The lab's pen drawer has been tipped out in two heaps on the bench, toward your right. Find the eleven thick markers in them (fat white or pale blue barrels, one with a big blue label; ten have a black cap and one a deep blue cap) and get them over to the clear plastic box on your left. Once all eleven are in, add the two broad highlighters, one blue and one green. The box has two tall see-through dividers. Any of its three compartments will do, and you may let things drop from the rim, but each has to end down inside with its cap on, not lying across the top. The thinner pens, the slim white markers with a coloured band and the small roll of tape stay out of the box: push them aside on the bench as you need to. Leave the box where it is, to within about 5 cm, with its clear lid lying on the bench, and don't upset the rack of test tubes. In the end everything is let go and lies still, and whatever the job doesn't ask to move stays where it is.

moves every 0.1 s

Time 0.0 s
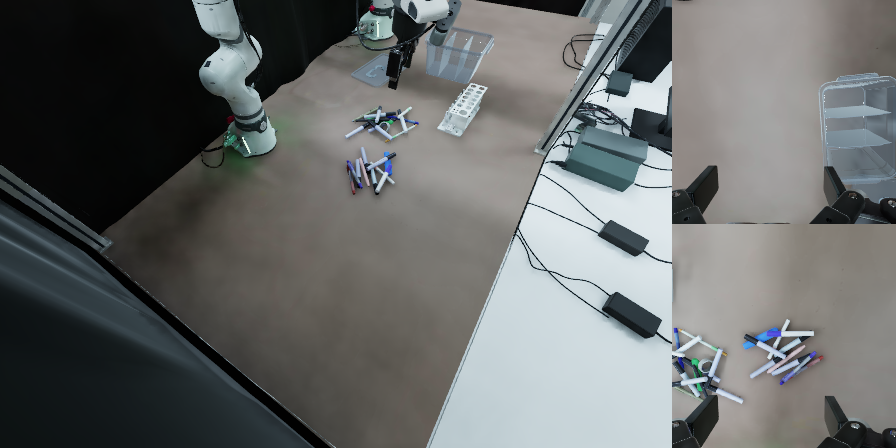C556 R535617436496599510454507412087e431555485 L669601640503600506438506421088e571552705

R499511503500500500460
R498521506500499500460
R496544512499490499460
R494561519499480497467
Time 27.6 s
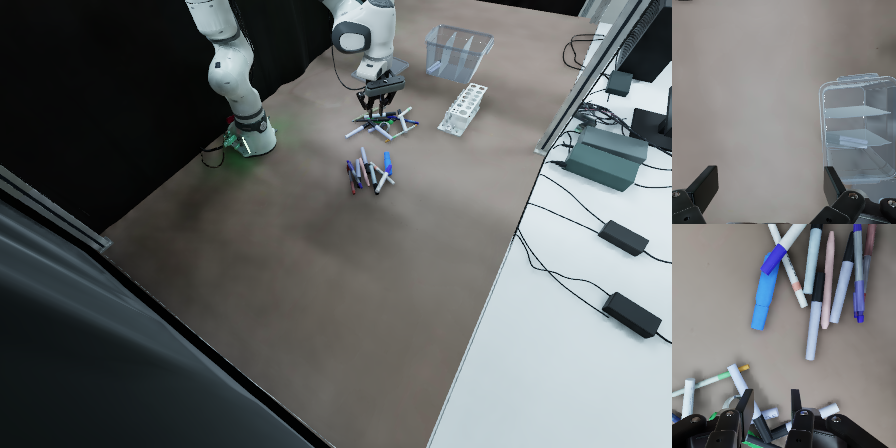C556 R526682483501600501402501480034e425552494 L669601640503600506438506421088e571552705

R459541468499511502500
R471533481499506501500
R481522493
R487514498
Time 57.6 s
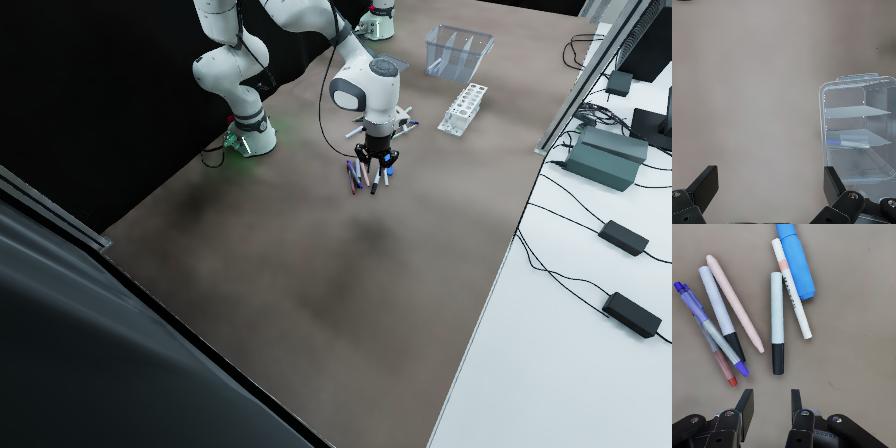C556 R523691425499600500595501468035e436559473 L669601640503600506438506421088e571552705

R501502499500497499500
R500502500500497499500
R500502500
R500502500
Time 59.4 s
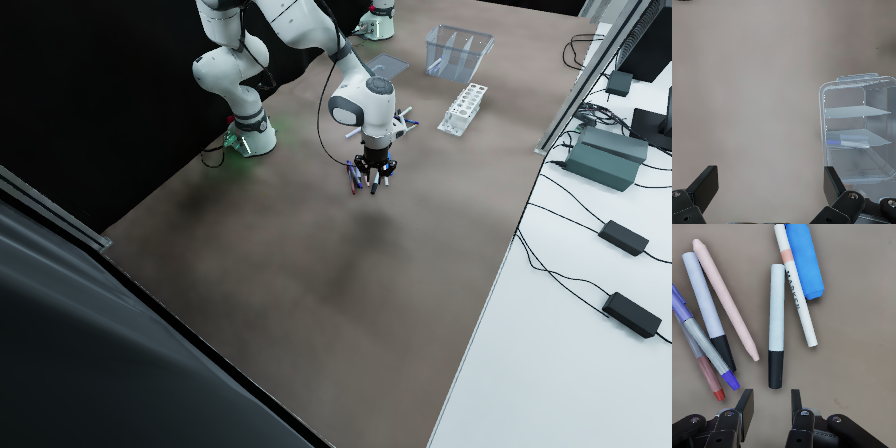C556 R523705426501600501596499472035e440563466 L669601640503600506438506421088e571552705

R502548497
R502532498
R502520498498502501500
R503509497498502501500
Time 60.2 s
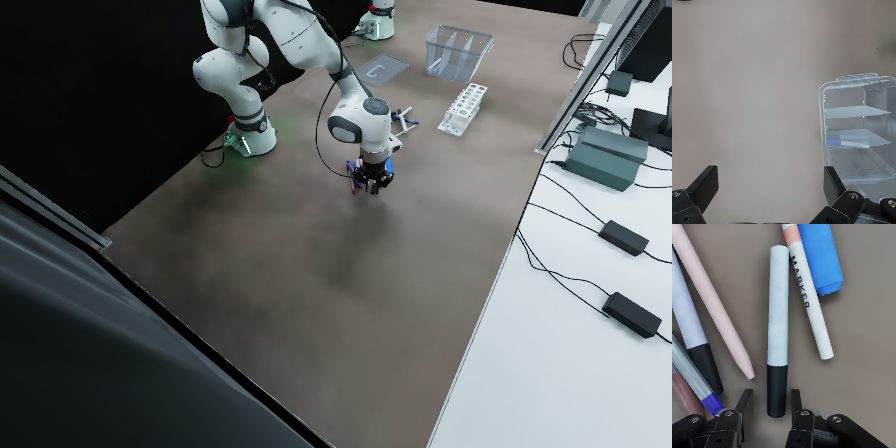C556 R522716426501600502596499471035e445569461 L669601640503600506438506421088e571552705

R502500496498502502500
R502500497
R502500498
hold
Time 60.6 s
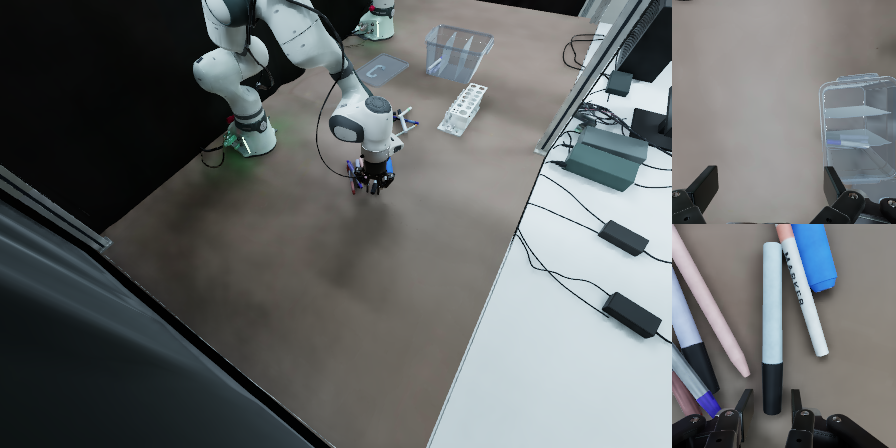C556 R523716426501600500595499470035e446569461 L669601640503600506438506421088e571552705

hold
R498501499
R499501499
hold
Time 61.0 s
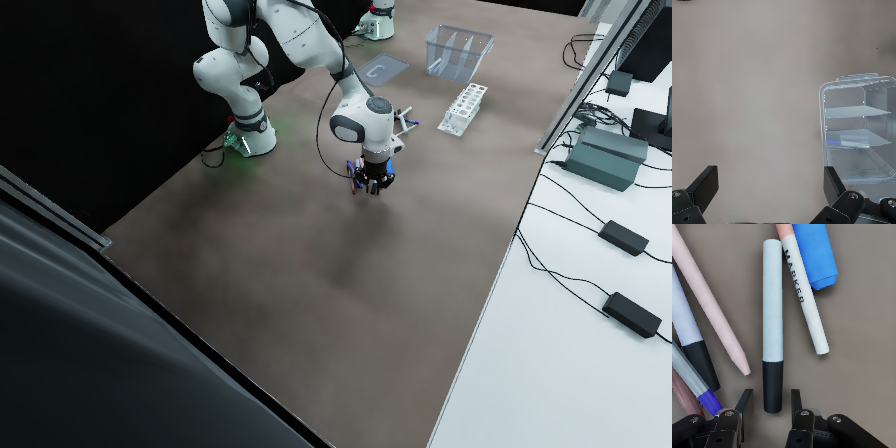C556 R523716425500600500595500470035e446569461 L669601640503600506438506421088e571552705

hold
hold
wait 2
R500500500500500500465
R500500501500500500465
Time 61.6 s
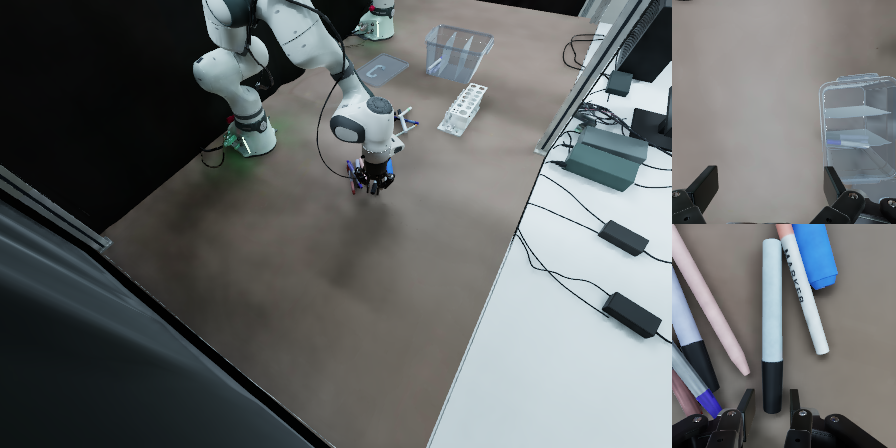C556 R523716425499600500595501470024e447569461 L669601640503600506438506421088e571552705

R500500501500500500468
R500500501500500499484
R500491501500500499486
R500482501500500499486
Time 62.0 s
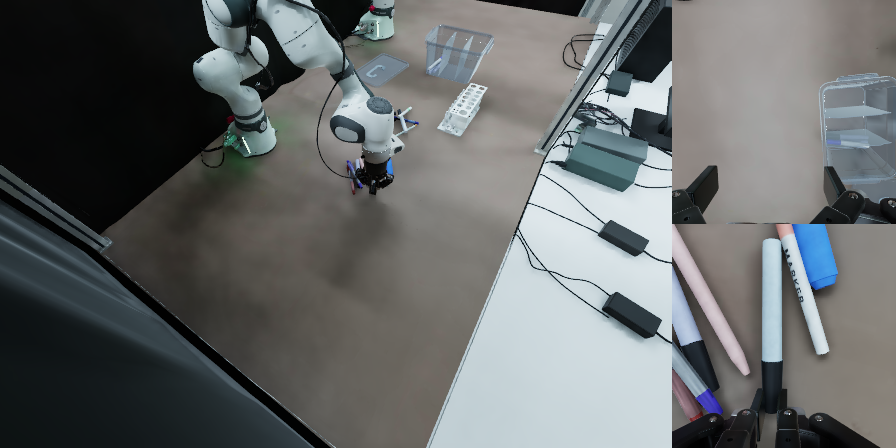C556 R523716425500600500595500470014e446569462 L669601640503600506438506421088e571552705

R501464503500500499486
R501447507
R506429524501501499490
R511418541502502497490
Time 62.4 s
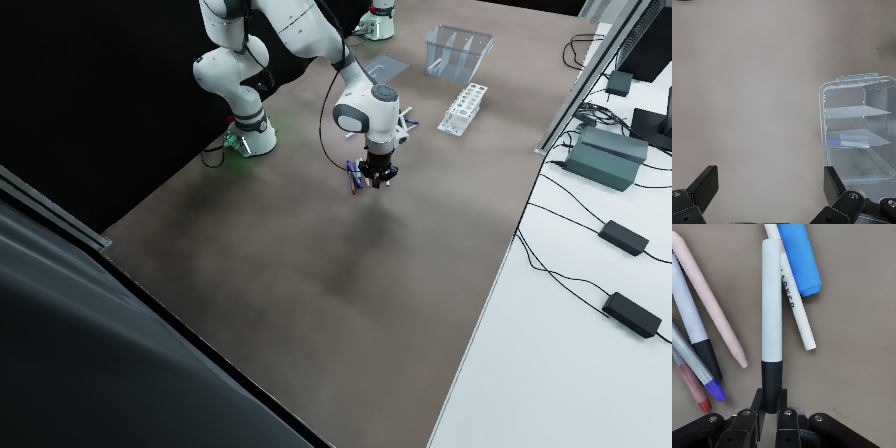C556 R526705427500600500595500470014e443565466 L669601640503600506438506421088e571552705

R517418560503503496490
R519423571504503495490
R519432577504504495490
R519439580505505494490
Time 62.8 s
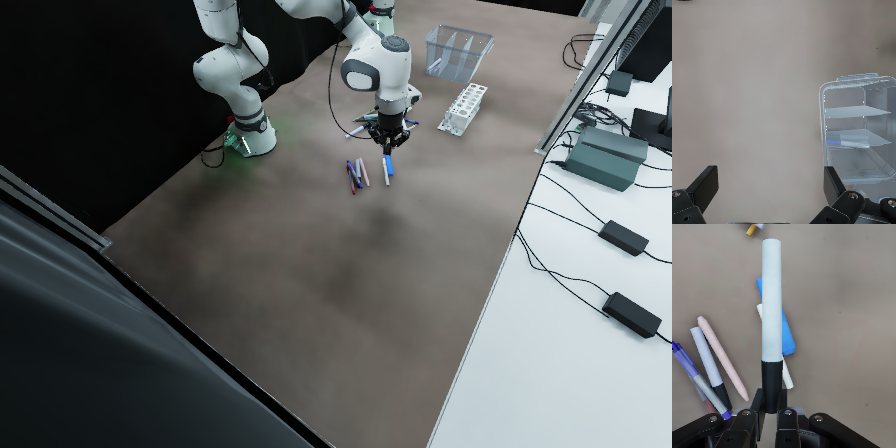C556 R536683445504600502595497468014e436557479 L669601640503600506438506421088e571552705

R520448582505505494490
R522453584505506493490
R524461586506506493490
R526467588507506493490
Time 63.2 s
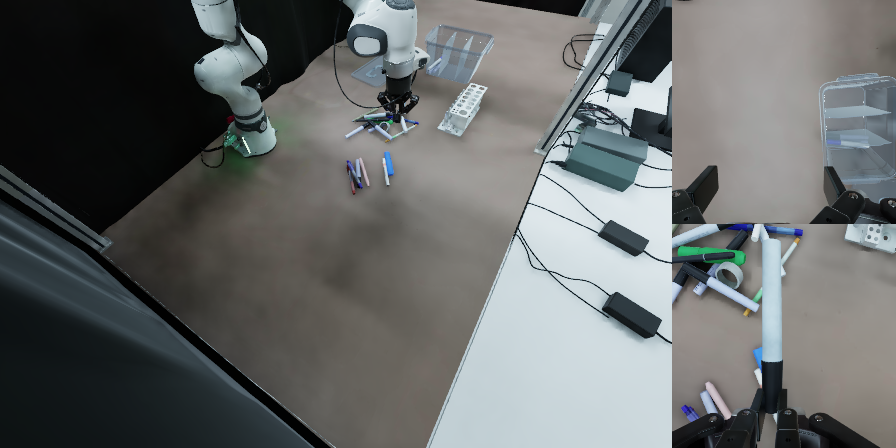C556 R545671470510599505593493464014e432555488 L669601640503600506438506421088e571552705

R529473589507506493490
R532478589508507492490
R535484589508507491490
R538489590509507491490
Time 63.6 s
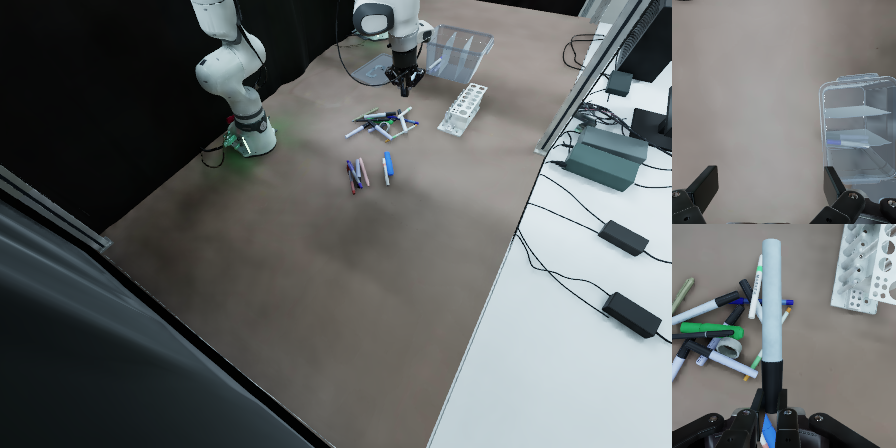C556 R554664496517598509590488458014e433554493 L669601640503600506438506421088e571552705

R540494590509506491490
R543499590510506492490
R545502589509506492490
R547504588509505493490
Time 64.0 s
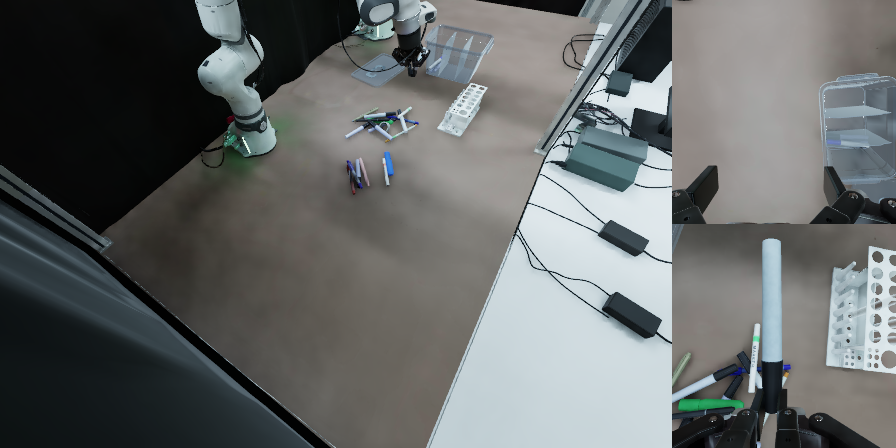C556 R565663523526596514586484452014e439557494 L669601640503600506438506421088e571552705

R547504589509505493490
R548503590509505493490
R548502589509505493490
R549502589508504493490
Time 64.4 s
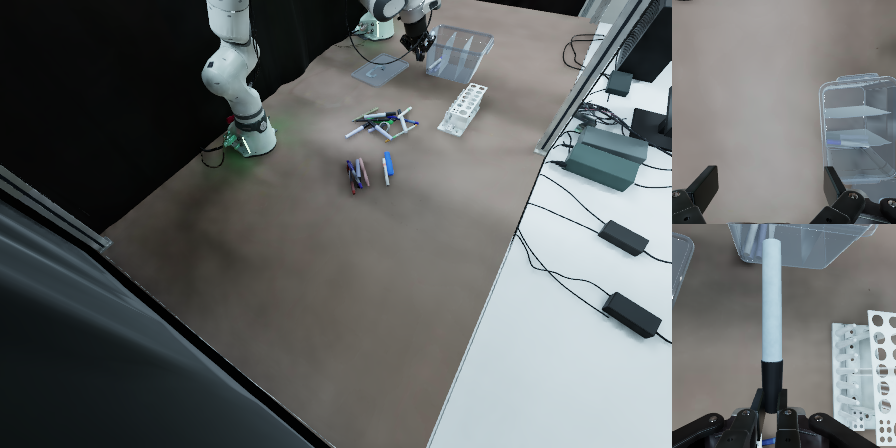C556 R576663550533593519582482446014e451563496 L669601640503600506438506421088e571552705

R549502589508504494490
R550501589507504494490
R550501590507503494490
R551501591506503494490
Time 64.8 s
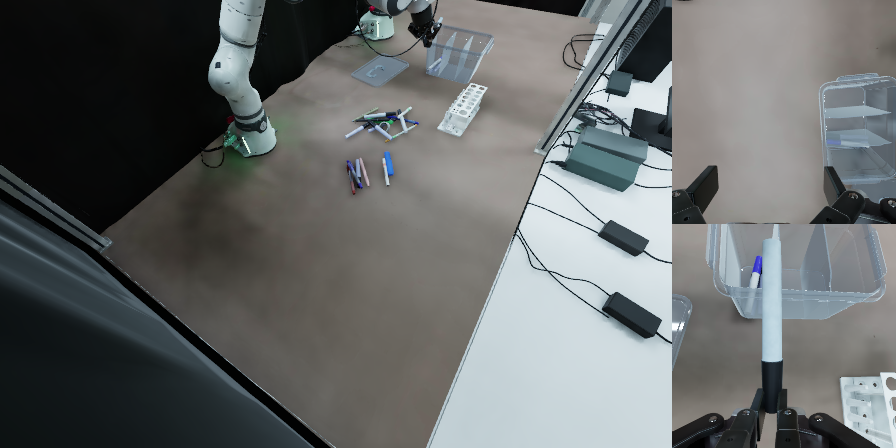C556 R588664576538589523579481442014e464573505 L669601640503600506438506421088e571552705

R551508590506503495490
R551515589505503495490
R548522578504502496490
R545527568503502497490
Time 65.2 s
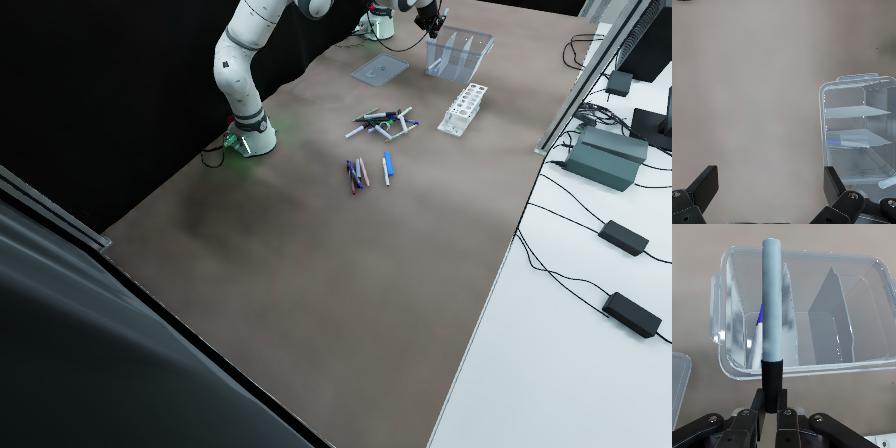C556 R598669600542587526577481439014e474589518 L669601640503600506438506421088e571552705

R537522549502501498490
R530514534502501498490
R522503519502500497490
R515495511
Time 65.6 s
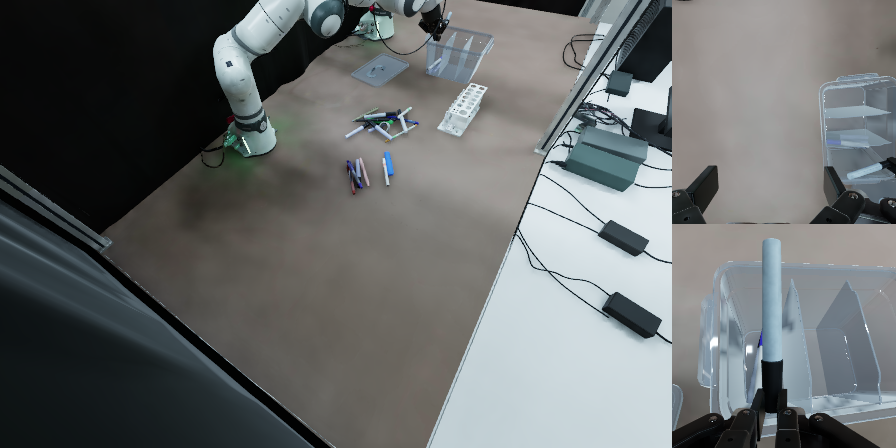C556 R605676609542587526576482438014e479604526 L669601640503600506438506421088e571552705

R509491506
R504490506
R502492507
R501493507
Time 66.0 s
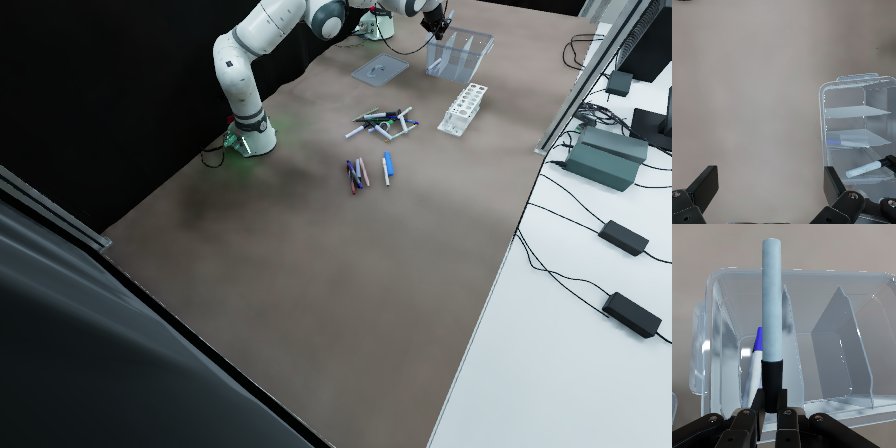C556 R607674609543586527576481437014e480606526 L669601640503600506438506421088e571552705

R500495506
R500498504
R501500502
hold
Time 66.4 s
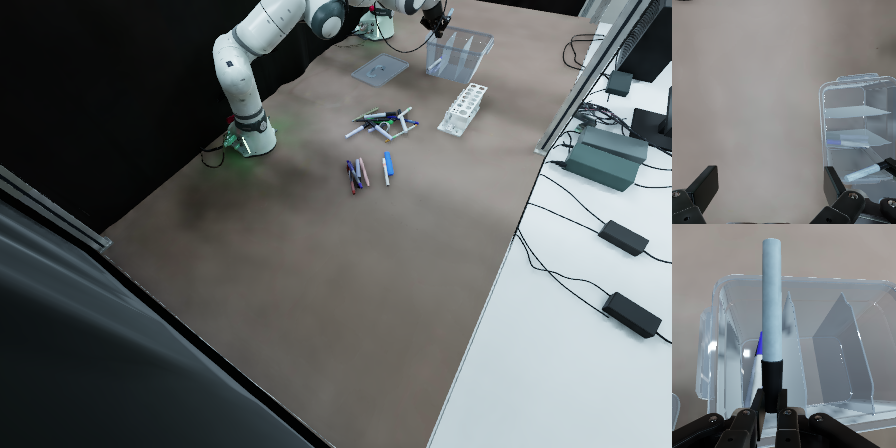C556 R607673611544586527576480439014e480606527 L669601640503600506438506421088e571552705

hold
hold
hold
hold
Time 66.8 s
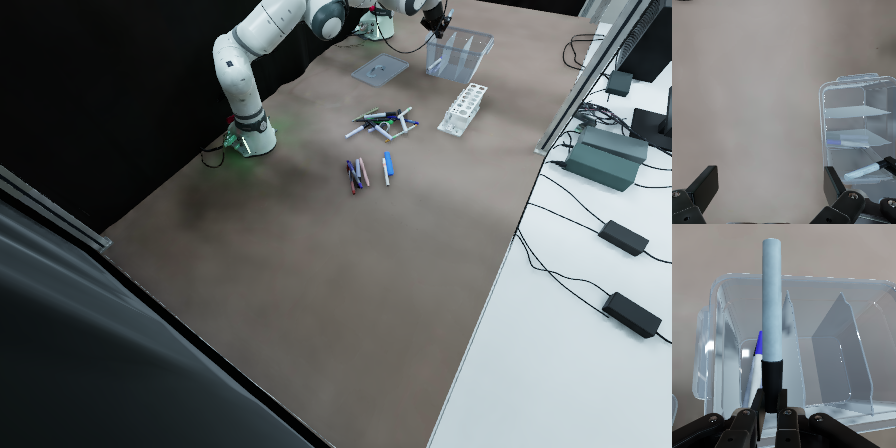C556 R607674610544586527576480439014e480606527 L669601640503600506438506421088e571552705

hold
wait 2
R499500500500501501521
R499499500500501501521
R492498493500501501521
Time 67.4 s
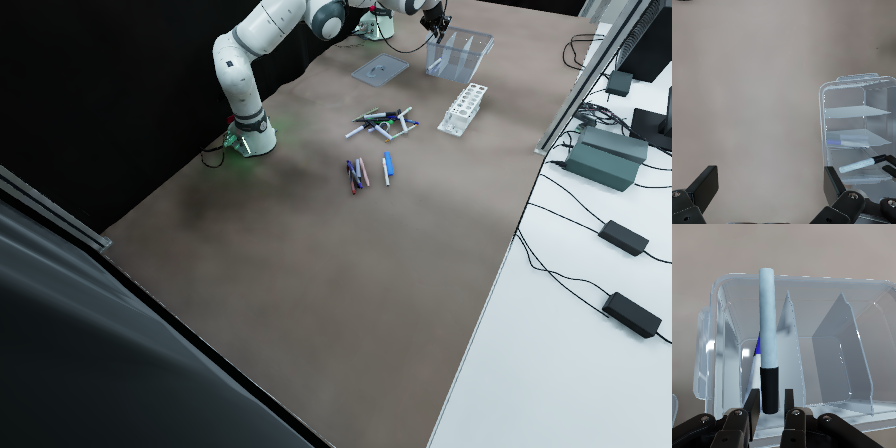C556 R607673610544586527576480439029e480606527 L669601640503600506438506421088e571552705

R486496486500501500510
R470492470500501502500
R454488453499502504500
R437484434498503507500
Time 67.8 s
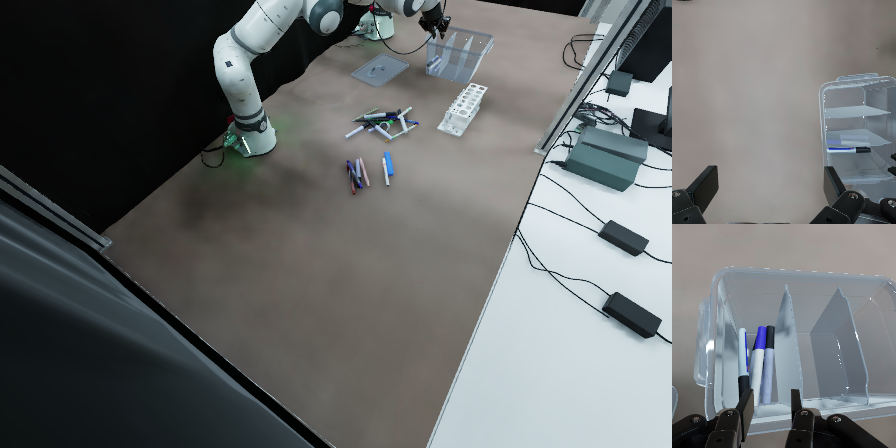C556 R605673606544586527577480439034e478599523 L669601640503600506438506421088e571552705

R422482423497504509500
R411485419497505512500
R405491417497506513500
R403498418496506513500
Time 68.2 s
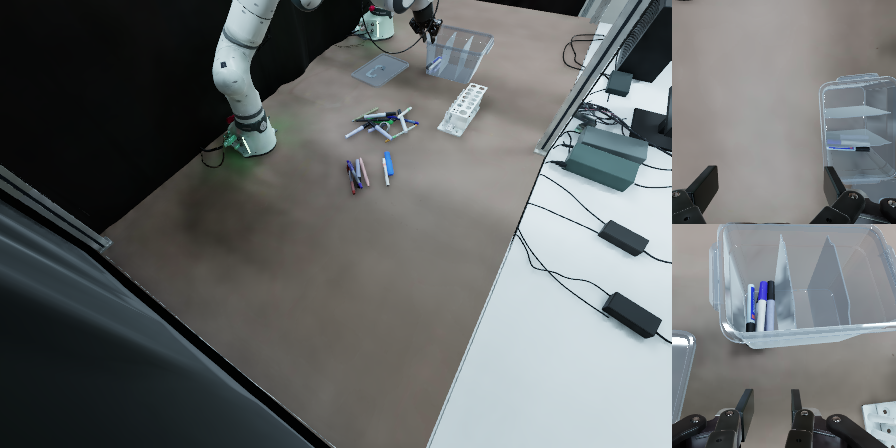C556 R588667586537590523575485436034e467578511 L669601640503600506438506421088e571552705

R404504418496506512500
R405507419495506512500
R407508419495506512500
R409508418494506512500
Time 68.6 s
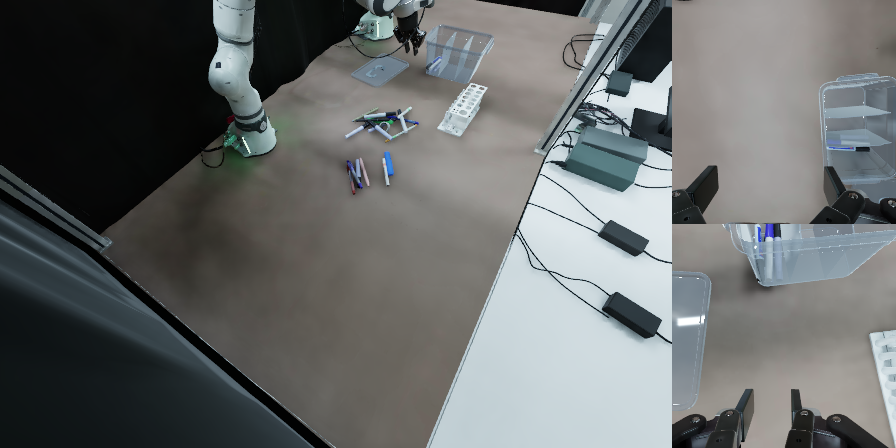C556 R568668566527594519574492433034e452564503 L669601640503600506438506421088e571552705

R409507418493507512500
R410507417492507512500
R411506418492507512500
R412507418492507511500
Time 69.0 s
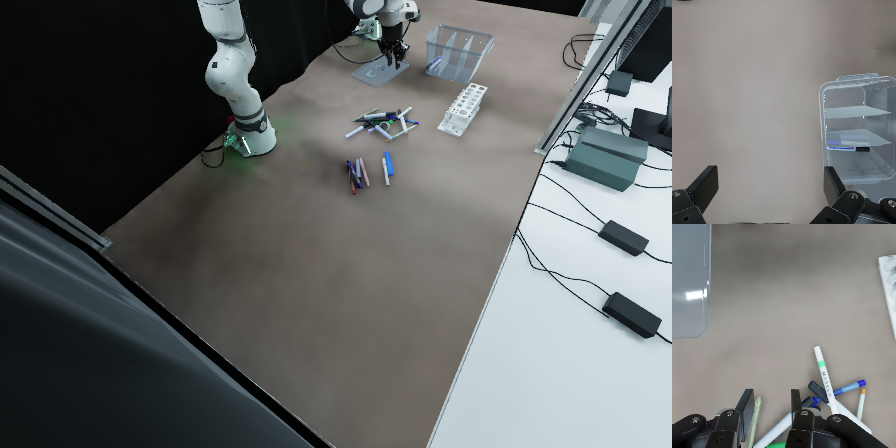C556 R547670546515598512571498430034e436556501 L669601640503600506438506421088e571552705

R413508418492508510500
R414513418493508509500
R415517419493508508500
R417527422494507507500
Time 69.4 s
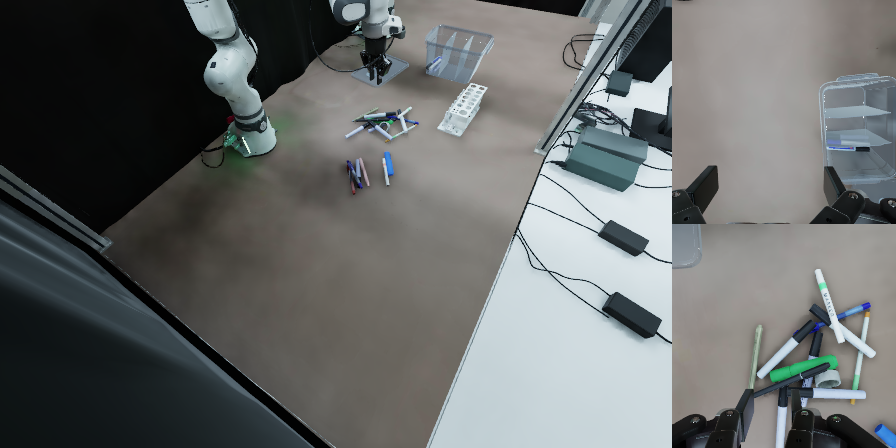C556 R528674525505600505568500426034e421552502 L669601640503600506438506421088e571552705

R420536425494507506500
R428543435495506505500
R438548444497506503500
R453540459498504500500
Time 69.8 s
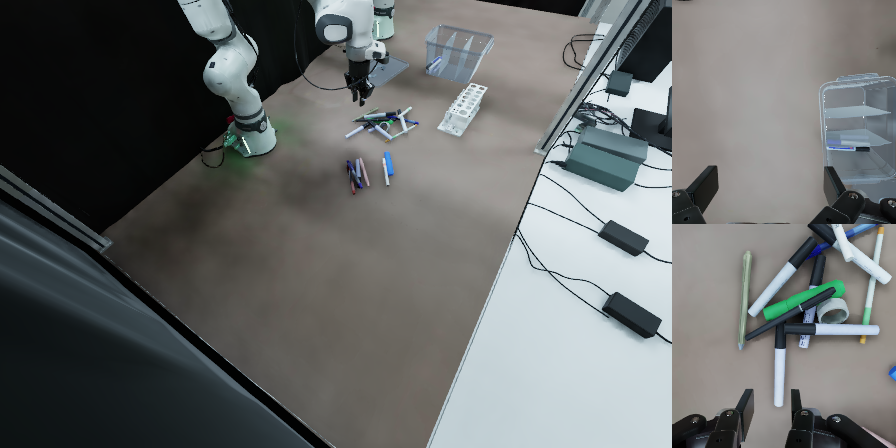C556 R512685509499600501565502424034e414551503 L669601640503600506438506421088e571552705

R464532470498503499500
R475519480499503499500
R482511486
R485506488
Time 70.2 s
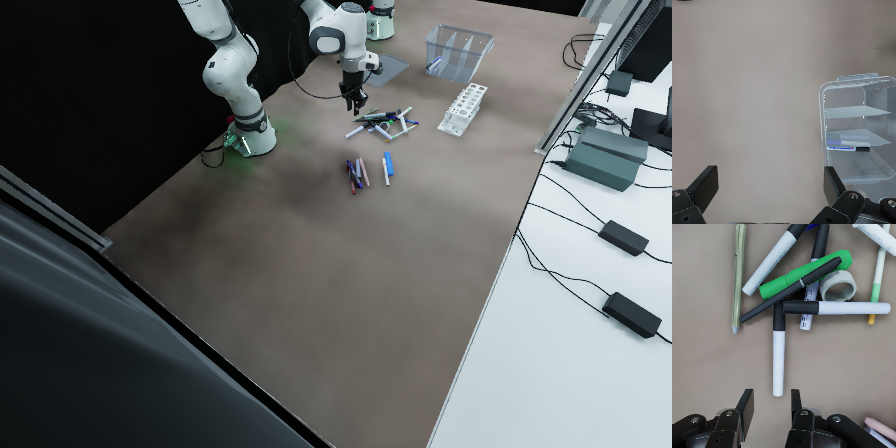C556 R507690506499600501564501423034e415551502 L669601640503600506438506421088e571552705

R486505488
R486505488
R486505488
R487505490
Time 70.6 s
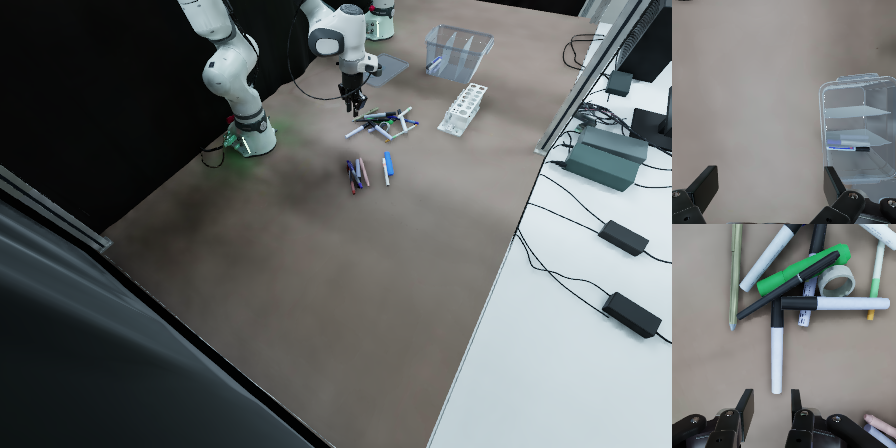C556 R506691504499600501563501423034e414551502 L669601640503600506438506421088e571552705

R489502493
R493499496
R496496499
R499495500
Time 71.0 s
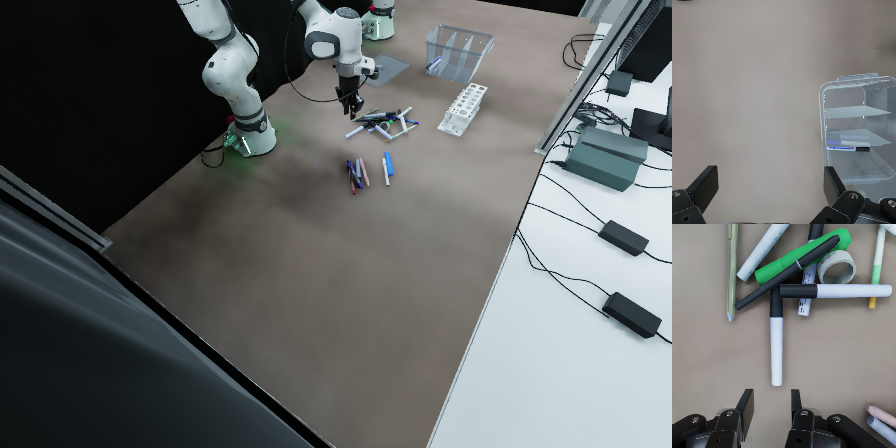C556 R504692503500600500562500422034e413551503 L669601640503600506438506421088e571552705

R500497501
R500499502
R500501503
R500502503
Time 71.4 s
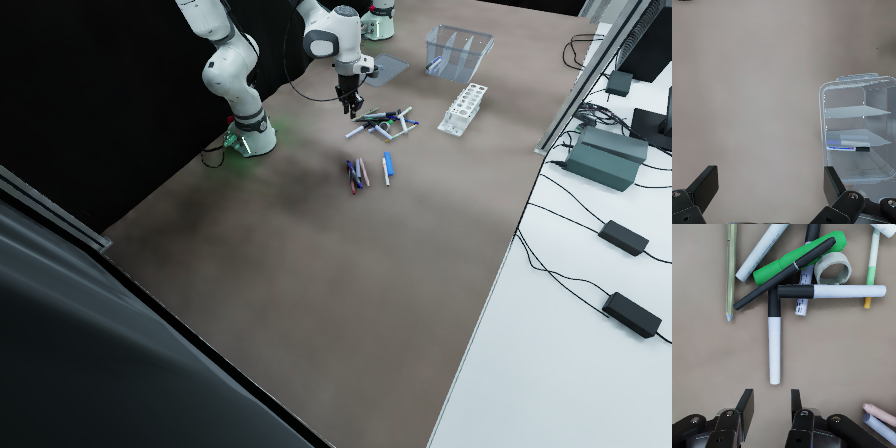C556 R504691502501600500562499422034e411551503 L669601640503600506438506421088e571552705

R500502503
R500502503
R500502503
R500502502
R500502502
R501501501
R501501501
R502501501
R506493505
R511485508
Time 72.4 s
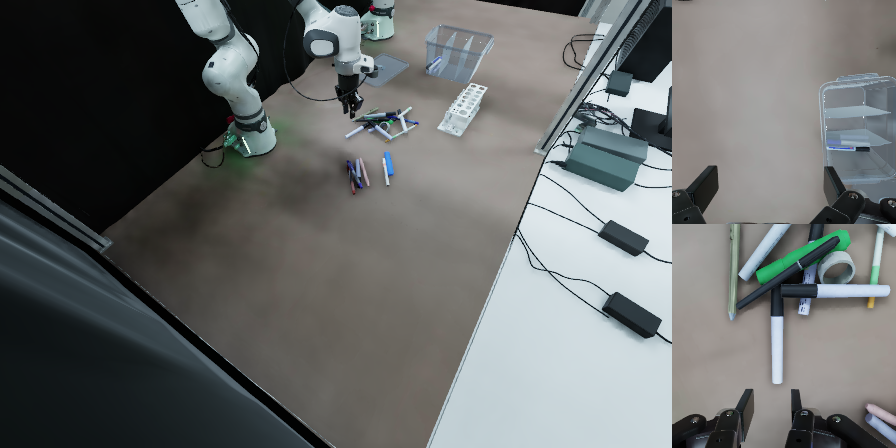C556 R504691503500600500563500422034e411551503 L669601640503600506438506421088e571552705

R524477518500507500500
R535471526500515500500
R547474536499528500500
R556481542499537500500
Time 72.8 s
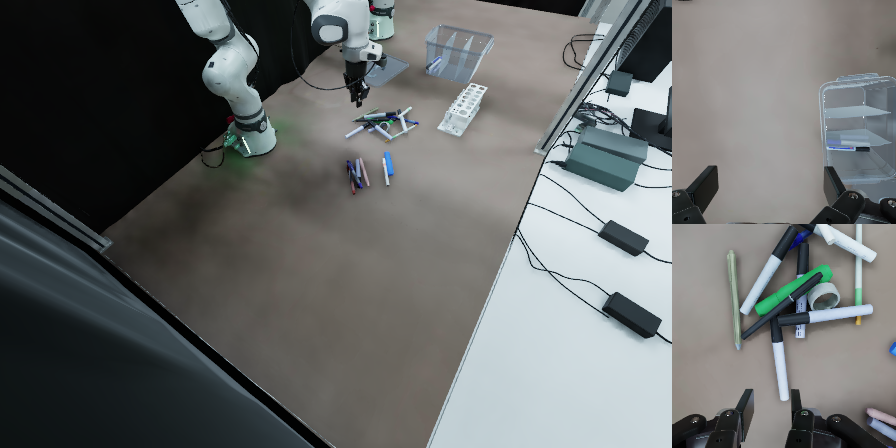C556 R512682511501600501548500412034e413551504 L669601640503600506438506421088e571552705

R563495544499543501500
R569507541499545502500
R568520536500537502500
R566529531501529502500
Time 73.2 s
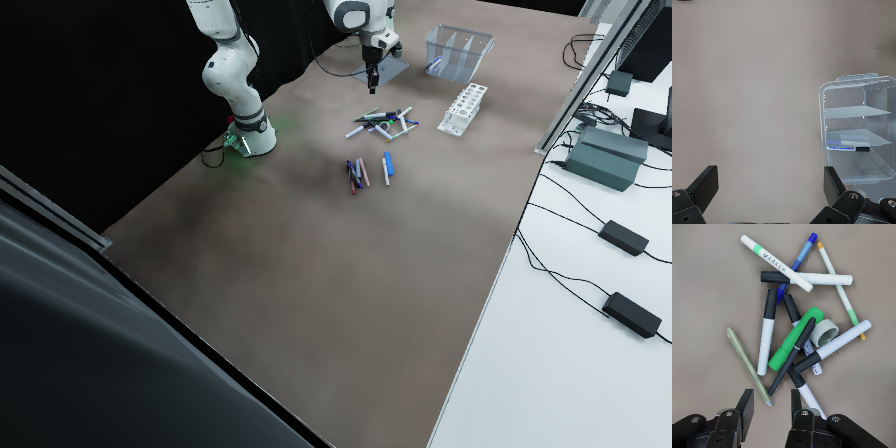C556 R528681526501600500509500400034e427553501 L669601640503600506438506421088e571552705

R552532521500518502500
R540530514500510502500
R526521506499505500500
R518511500498502499500
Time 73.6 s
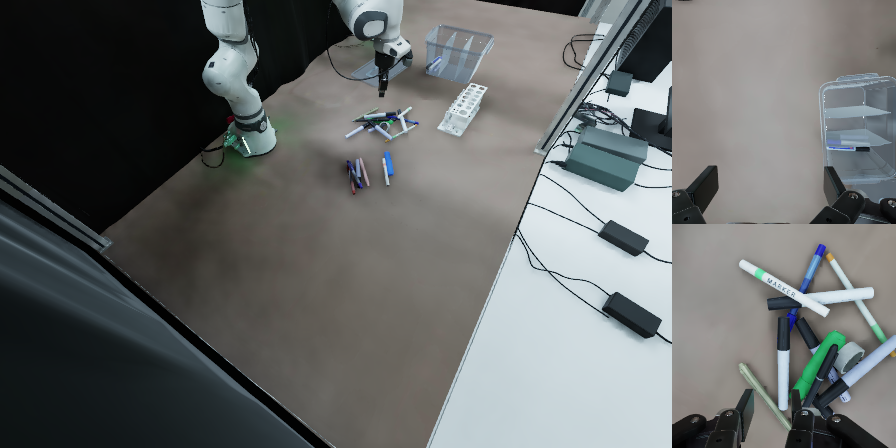C556 R537689532498600503498503400034e443558497 L669601640503600506438506421088e571552705

R513503495496501498500
R511499493496501497500
R510499493496501497500
R509500492496501498500
